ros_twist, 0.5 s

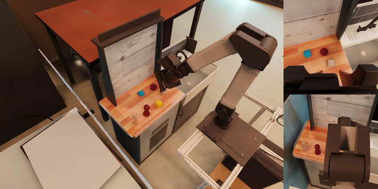R 311 24 57, 54 -16 -82, -28 -96 1, 59. Camera -52 532 735, 48 -43 -76, -67 -74 0

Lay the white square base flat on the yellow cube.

twist: {linear: {x: 0.001, y: -0.001, z: -0.001}, angular: {x: 0.00, y: 0.00, z: 0.00}}
gripper: {position: 0.059}
